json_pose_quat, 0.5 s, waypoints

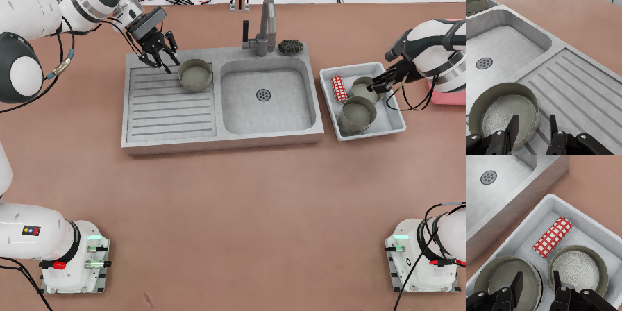R 492 -424 155, 22 39 -89, 76 -64 -9, 41. L 557 240 171, -45 -55 -71, -77 63 0, 41. Camera -99 33 1037, 36 1 -93, 0 -100 -1
{"right": {"position": [0.492, -0.424, 0.155], "rotation": [0.135, -0.887, -0.401, -0.186], "gripper": 0.041}, "left": {"position": [0.557, 0.240, 0.171], "rotation": [0.345, 0.395, -0.836, 0.165], "gripper": 0.041}}

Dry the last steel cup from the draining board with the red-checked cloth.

{"right": {"position": [0.563, -0.378, 0.153], "rotation": [0.035, -0.985, -0.167, 0.003]}, "left": {"position": [0.557, 0.239, 0.171]}}
